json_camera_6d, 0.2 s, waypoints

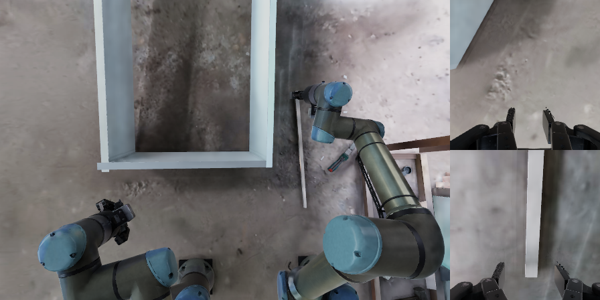R 327 -239 1003, -7 -22 97, -100 5 -7, 64. L -329 212 740, -6 8 99, 51 86 -4, 37. Camera 993, 6 -8 -100
{"right": {"position": [0.327, -0.239, 1.003], "rotation": [0.031, 0.973, 0.227, -0.997, 0.047, -0.066], "gripper": 0.064}, "left": {"position": [-0.329, 0.212, 0.740], "rotation": [0.860, -0.501, 0.097, 0.507, 0.861, -0.040], "gripper": 0.037}}

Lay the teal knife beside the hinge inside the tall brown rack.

{"right": {"position": [0.341, -0.220, 0.975], "rotation": [0.039, 0.973, 0.230, -0.997, 0.054, -0.059], "gripper": 0.064}, "left": {"position": [-0.329, 0.212, 0.740], "rotation": [0.860, -0.502, 0.096, 0.507, 0.861, -0.038], "gripper": 0.036}}
